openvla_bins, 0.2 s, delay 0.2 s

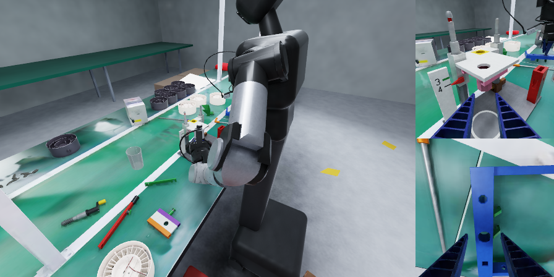R 220 -196 1325, 0 83 56, 16 -55 82, 51. L -49 -1 918, -14 -52 84, 99 -7 12, 32. Camera 644, 0 -83 -56

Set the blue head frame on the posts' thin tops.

128 131 130 128 128 128 126 128 128 128 128 128 128 77
